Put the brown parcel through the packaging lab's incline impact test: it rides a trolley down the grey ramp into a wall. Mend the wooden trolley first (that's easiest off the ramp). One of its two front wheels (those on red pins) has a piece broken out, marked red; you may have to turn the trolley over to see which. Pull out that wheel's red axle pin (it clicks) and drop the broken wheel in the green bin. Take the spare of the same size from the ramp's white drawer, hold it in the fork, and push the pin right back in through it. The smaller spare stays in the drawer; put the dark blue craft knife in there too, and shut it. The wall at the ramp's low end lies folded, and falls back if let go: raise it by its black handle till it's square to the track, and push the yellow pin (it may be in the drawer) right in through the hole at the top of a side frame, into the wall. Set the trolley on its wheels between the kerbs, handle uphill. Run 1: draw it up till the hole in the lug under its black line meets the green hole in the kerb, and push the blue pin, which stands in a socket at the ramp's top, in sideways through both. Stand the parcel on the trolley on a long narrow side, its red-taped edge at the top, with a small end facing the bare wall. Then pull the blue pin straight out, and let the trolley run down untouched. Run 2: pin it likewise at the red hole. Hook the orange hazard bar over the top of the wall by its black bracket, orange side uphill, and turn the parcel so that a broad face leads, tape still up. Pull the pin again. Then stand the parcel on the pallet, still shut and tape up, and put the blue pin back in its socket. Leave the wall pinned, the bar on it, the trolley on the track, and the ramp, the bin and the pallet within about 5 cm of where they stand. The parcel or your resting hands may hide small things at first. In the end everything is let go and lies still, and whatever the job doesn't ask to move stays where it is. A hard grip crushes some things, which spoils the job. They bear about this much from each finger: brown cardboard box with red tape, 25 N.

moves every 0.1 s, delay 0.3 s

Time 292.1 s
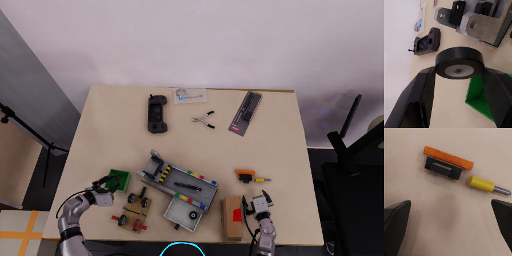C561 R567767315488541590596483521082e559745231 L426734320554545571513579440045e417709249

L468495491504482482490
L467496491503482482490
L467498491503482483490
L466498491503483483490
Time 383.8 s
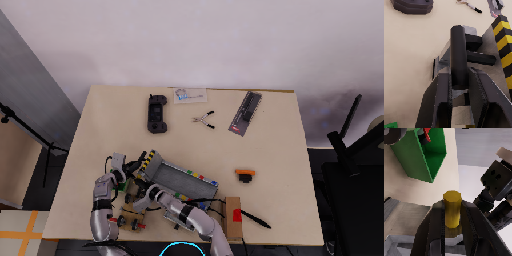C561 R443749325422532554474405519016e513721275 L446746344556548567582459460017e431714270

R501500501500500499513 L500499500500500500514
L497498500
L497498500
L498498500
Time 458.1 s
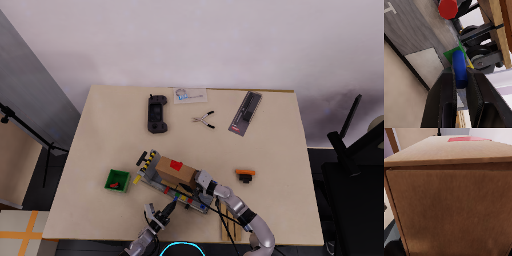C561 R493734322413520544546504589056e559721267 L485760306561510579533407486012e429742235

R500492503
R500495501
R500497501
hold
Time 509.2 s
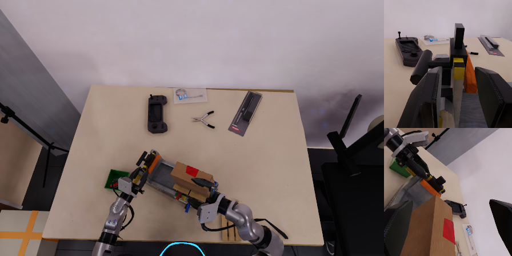C561 R502701303415522548518427566078e566719261 L452737334543502590590490458033e425735246

R522508507478506510500
R522507507478506510500
R522512507478505511500
R522518506478505511500
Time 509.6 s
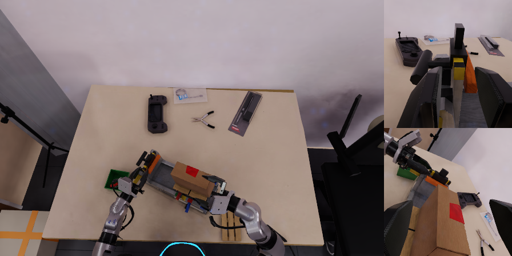C561 R509703305416523549532448579078e567721258 L452737334543502590590490458033e425735246

R519529505481503511500
R516534504484501511500
R512532503489500509500
R509526503493500507500
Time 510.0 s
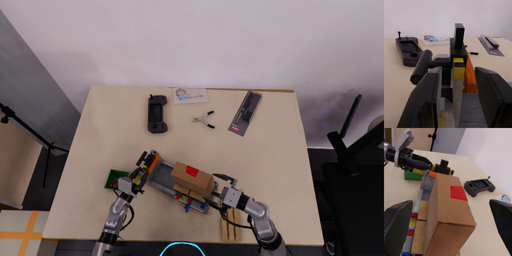C561 R517707306416523549543473586078e568723256 L452737334543502590590490458033e425735246

R507523503496500505500
R506521502496500504500
R504518501497499503500
R502516500497499502500
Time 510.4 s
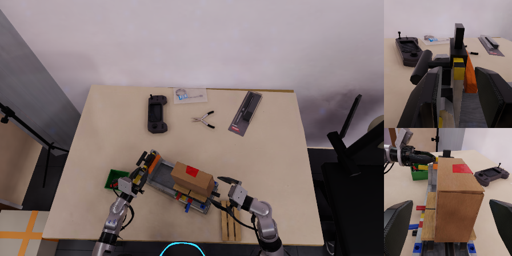C561 R521718307414519547546492588078e567730251 L452737334543502590590490458033e425735246

R501514499497499502500
R501513499497499501500
R501512499
R501512499498499501500
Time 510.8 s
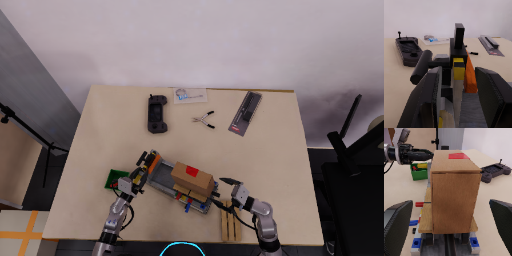C561 R523723308413517547547497588078e566733248 L452737334543502590590490458033e425735246

R501512499497499501500
R500510498
R499507498
R498505498
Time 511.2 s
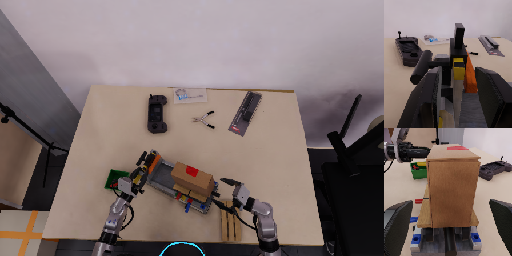C561 R524726308413516546547500588078e566734247 L452737334543502590590490458033e425735246

R498504498
R498504498
R497504498
R498503498
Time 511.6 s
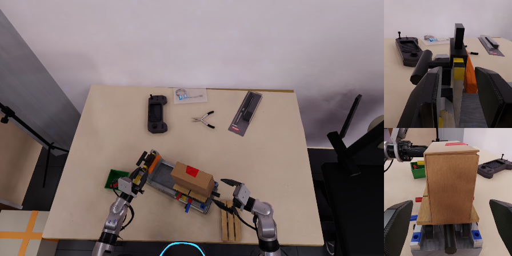C561 R524727308413516546547501588078e566735247 L452737334543502590590490458033e425735246

R499502498
hold
hold
hold
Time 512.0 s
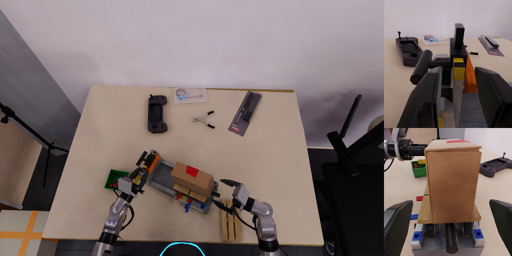C561 R524728308412516545546502589078e566735247 L452737334543502590590489458033e425735246

hold
R491503506 L504489490501505500540
R482505512500499500500 L508479479502510499540
R478507515 L511472474503513498532
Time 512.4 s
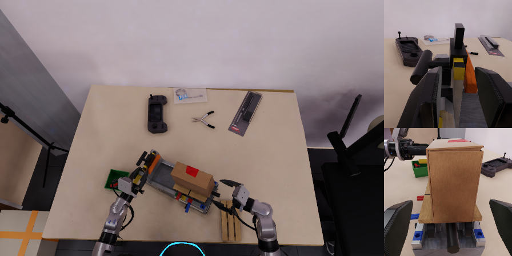C561 R524728308412516545546502589078e565735247 L452737334543502590590489458033e425734246

R477509515499499500500 L514469472503516496513
R476509515 L514469470503517496500
R480506512 L510475476503514497500
R483505510 L510478475503515497500
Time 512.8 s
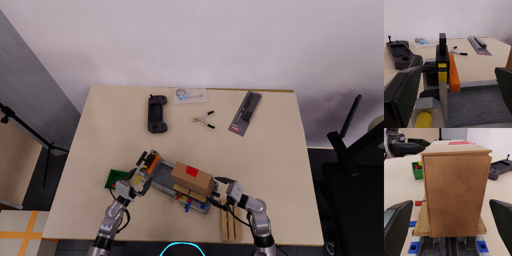C561 R518729311411516544544501590078e563736251 L454732327552500585585490448076e422731242

R484504509 L510480473503517497500
R486503507 L511480468503520497500
R490503505 L512479467504521496500
R494501503 L511480467504521497500
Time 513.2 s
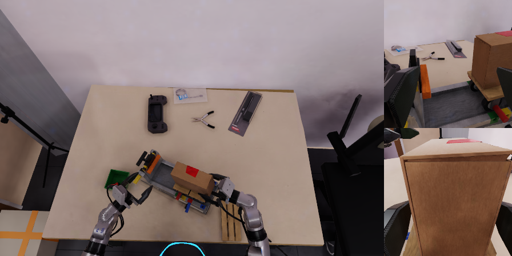C561 R511731315411516543544502590078e559737255 L458724318567496574574490433078e419726238

R496499503 L511481467504521497500
R497498502501500500494 L510483468503521497500
R498498502501500500494 L510486468503521497500
R498498501501499500488 L509491468502520497500
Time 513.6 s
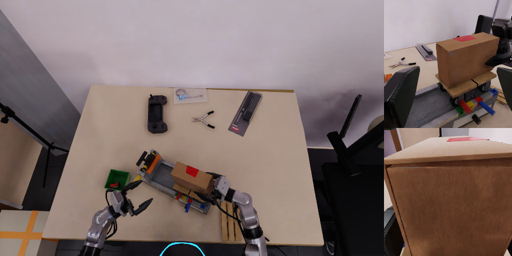C561 R508733316411517543544502590078e557737256 L462718306583492555554491416078e417723235

R498498501501499500488 L509495468502520498500
R499498501501500500488 L508498469502521498500
R499499500500500500488 L508500469502521498500
R499499500500500500488 L505502481500513499500
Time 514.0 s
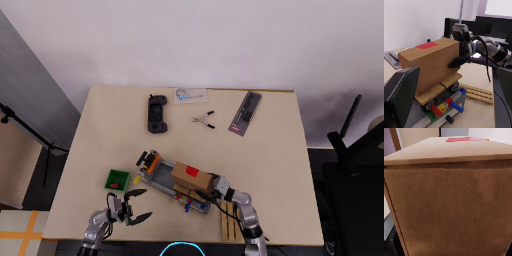C561 R508733317411517543544502590066e557737257 L466713294594488532531493405078e417721234

R499499500500500500491 L501502492499506499500
R499499500500500500494 L500501498
R500499500500500500494
R500488499500499500504 L498502501
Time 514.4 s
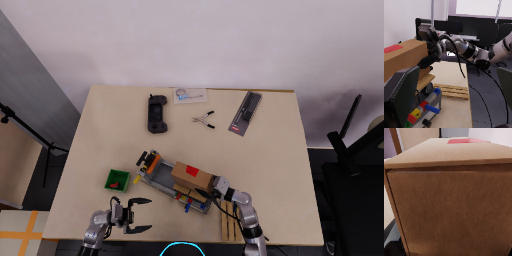C561 R508732317411517543544502590056e557737257 L469712285598486511511496401078e417721235

R500478499 L498502501
R499476491500496502500 L498501501
R496480481499492505500
R494486471499487508500
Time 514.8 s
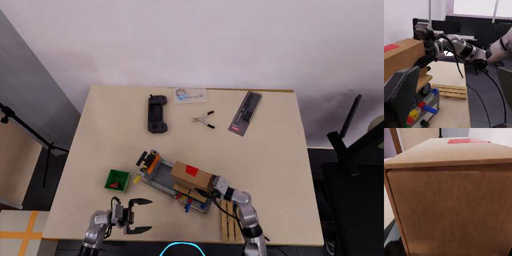C561 R508731317412518543544501590056e557737257 L469713285599486510510496401078e417721235

R493490465499484509500
R492493462499482510500
R491491461500481511500
R491491463500482511500
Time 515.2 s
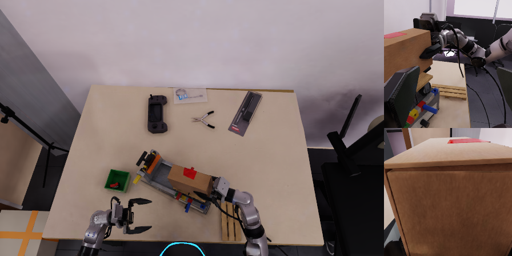C561 R506724311407513534535503594056e558735258 L469713285598486510510495401078e417721235

R493492467500484509500
R495494473500487508500
R497496483500492505500
R497497486500494505500
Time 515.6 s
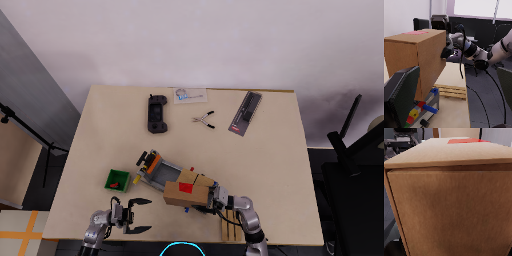C561 R502722299401502514514506599056e558738255 L469713285598486510510495401078e417721235

R498497487500494504500
R498498487499494504500
R498498488499494504500
R498499489499494504500
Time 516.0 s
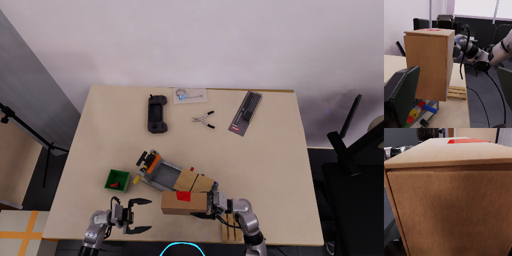C561 R500721293400497504504506600056e558739253 L469713285598486510510495401078e417721235

R498499489499495503500
R498499490499495503500
R498499490498496503500
R499499494498497502500
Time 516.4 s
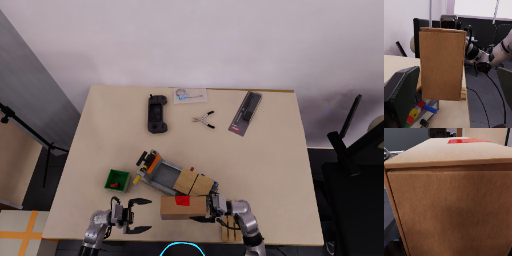C561 R500720290400494498498505600056e557740253 L469713285598486510510495401078e417721235

R500500496498498502500
hold
hold
hold
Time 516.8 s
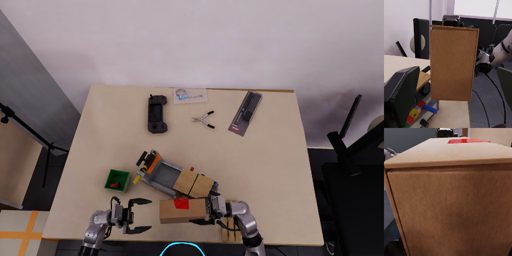C561 R499720287400492495494505600056e557741252 L469713285598486510510495401078e417721235

hold
hold
hold
hold
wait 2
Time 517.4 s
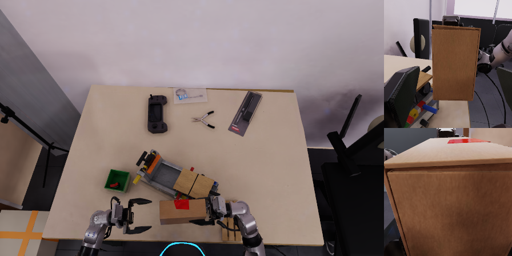C561 R499720287401491494493506600056e557741252 L469713285598486510510495401078e417721235

L515498502501499500500
L529497505
L530497503501500499500
L528500503
L525501503
L525500502
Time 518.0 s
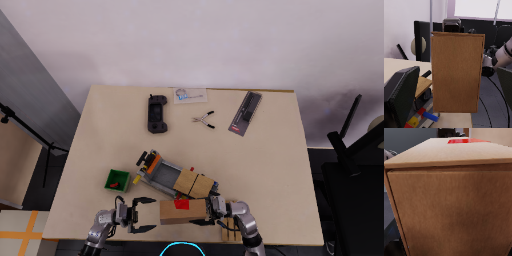C561 R499720287401490494493507600056e557741252 L474711286598484511510496401078e417722236

L518502501500501502500
L515502501
L513501501
L513501500
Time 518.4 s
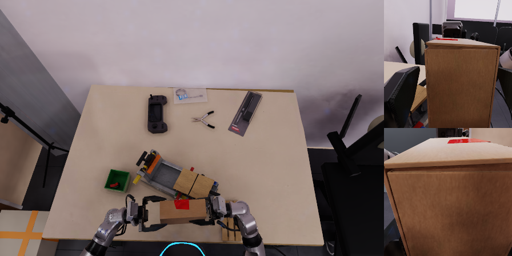C561 R499720287401490494493507600056e557741252 L482710287598483510510496401078e418723240

L512501500
L510501500
L510501500
L510501500
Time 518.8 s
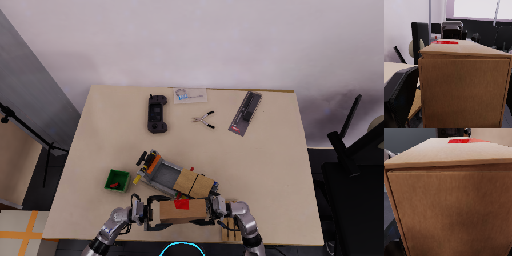C561 R499720287401490494493507600056e557741252 L486710287598484510510496401078e419724243

L508501500
L505501500
L504501500
L503501499501500501494
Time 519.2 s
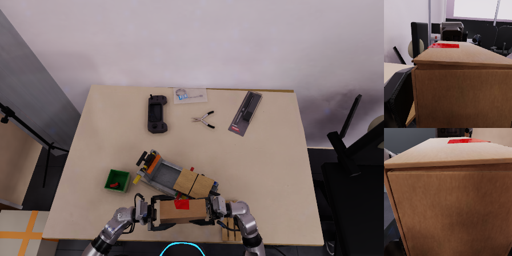C561 R499720287401490494493507600056e557741252 L489709287598484510510496401078e419725245

L502501499501500500494
L502501499501500500488
L502501500501500501488
L501501500501500501488
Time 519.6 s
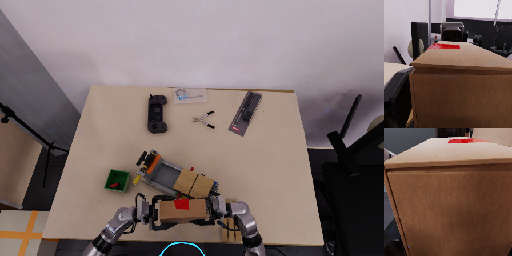C561 R499720287401490494493507600056e557741252 L490709287598484510510496401075e419725245

L501500500500500501488
L500500499500500500488
L500500499500500500491
L500500499500500500494
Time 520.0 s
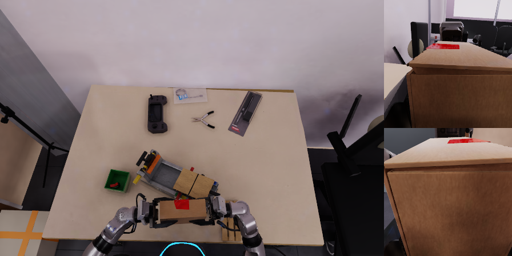C561 R499720287401490494493507600056e557741252 L490709287598484510510496401059e420725245

L500500500500500500494
L500500500500500500504
hold
hold
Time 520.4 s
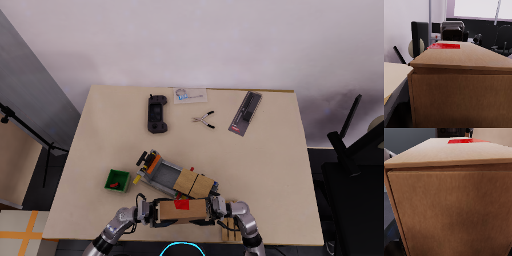C561 R499720287401490494493507600056e557741252 L490709287598484510510496401057e419725245

hold
R500500500501500500522
R500500500501500500522
R500500500501500500515
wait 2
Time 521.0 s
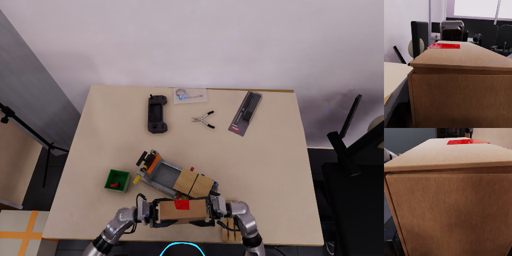C561 R499720287401490494493506600069e557741252 L491710287598485510510497401057e419725245

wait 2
R511502502
R523503503
R532503504 L495499505502497501500
R534502505 L491498509505494501500
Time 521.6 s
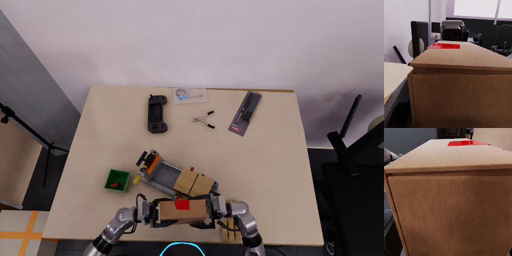C561 R499720287401490493492506600078e557741251 L491710287598485510510497401057e419725245

R534502504 L483497517509488502500
R535502504e517487492 L478495522512485503500
R524502502e515487493 L478495527512480503500
R512499501 L483497525509481502500
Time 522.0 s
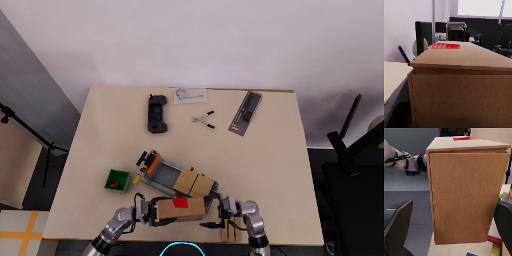C561 R509721288401490493493506600078e561739249 L489710289598485513513499401057e419725244

R502498499 L492501523505480499500
R502498499 L498504522502480496500
R502499500 L506508520500480494500
R502499500e507492497 L510511519498480494500
